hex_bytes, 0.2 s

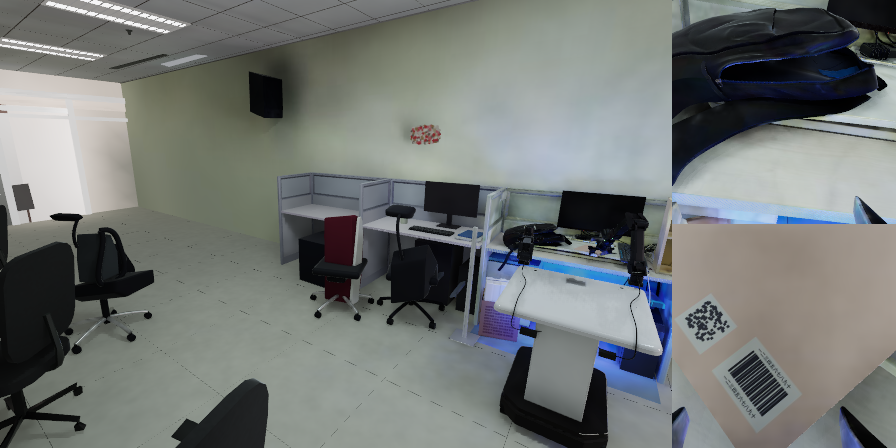R 1930 827 2395, 8 77 63, 99 0 -12, 76. L 1485 734 2479, 59 19 78, 80 -20 -56, 88. Camera 901, 0 24 97, 100 0 0

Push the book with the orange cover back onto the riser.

8CF8598A480080080022F800800800800800800000
